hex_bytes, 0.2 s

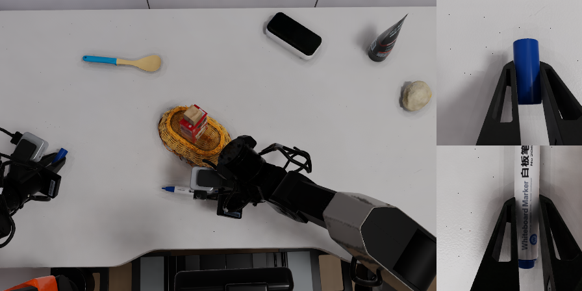R -19 877 172, -61 79 8, 10 -2 99, 15. L -331 871 241, 31 69 65, 89 3 -46, 16. Camera 909, 0 96 30, 100 0 0

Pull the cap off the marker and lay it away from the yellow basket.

7CE800839800800800FFF7967E88618037F87D6FFF
